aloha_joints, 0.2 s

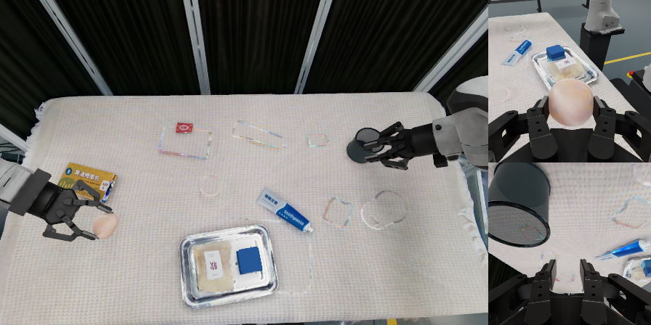R joints -36 33 14 -104 39 114 4, 596 -343 140, 7 71 -70, -100 9 -1, 31. L joints 22 15 12 -127 -33 88 114, 359 336 184, -27 -81 -52, -95 31 1, 51. Camera 225 2 857, 41 1 -91, 4 -100 1
[0.383, 0.259, 0.218, -2.208, -0.578, 1.528, 1.995, 0.60, -0.628, 0.571, 0.249, -1.812, 0.689, 1.982, 0.066, 0.36]

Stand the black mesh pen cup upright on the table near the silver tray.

[0.383, 0.259, 0.218, -2.208, -0.578, 1.528, 1.995, 0.60, -0.642, 0.602, 0.251, -1.764, 0.694, 1.946, 0.062, 0.36]
